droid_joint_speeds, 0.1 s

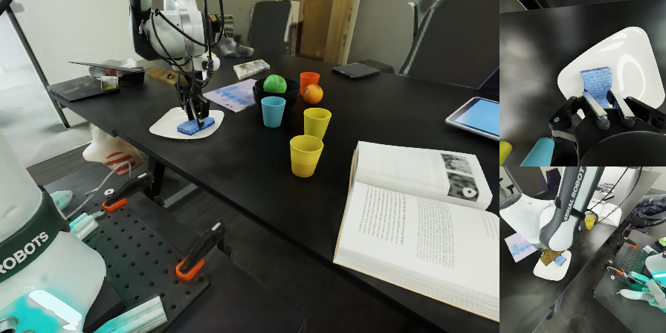R joints -1 46 33 -112 -44 144 64, 496 318 22, 0 -1 -100, 5 100 -1, 47. Camera 53 -309 395, 60 54 -59, 66 -75 0

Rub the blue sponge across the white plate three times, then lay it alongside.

[0.24, 0.23, -0.03, 0.36, 0.03, -0.15, 0.06, 0.92]
